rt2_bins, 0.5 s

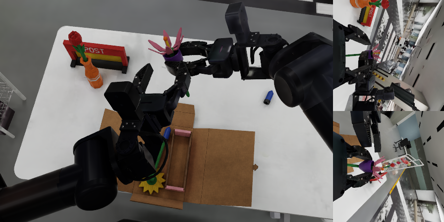R 535 58 299, 14 90 -42, 94 -24 -22, 43. L 483 71 341, 96 -13 -23, -3 -92 38, 76. Camera 141 28 926, 37 4 -93, 12 -99 0

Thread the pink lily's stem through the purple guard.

0 128 126 126 127 128 128 255 124 116 105 125 121 129 147
